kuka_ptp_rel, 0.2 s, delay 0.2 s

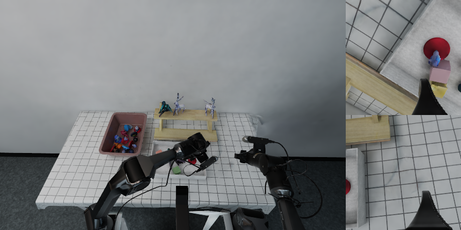R joints -10 53 -41 2 49 -1, 232 -335 208, 55 -8 -83, -16 -99 -1, 40. L joints -61 127 -114 14 69 85, 285 -117 128, 28 -9 -96, -46 86 -21, 40. Camera -103 14 882, 66 -2 -76, -2 -100 1

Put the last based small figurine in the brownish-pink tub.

R: GRIP(41.1)
L: PTP_REL {A1 0.36, A2 0.12, A3 0.14, A4 -0.57, A5 -0.30, A6 0.75}
L: GRIP(39.1)
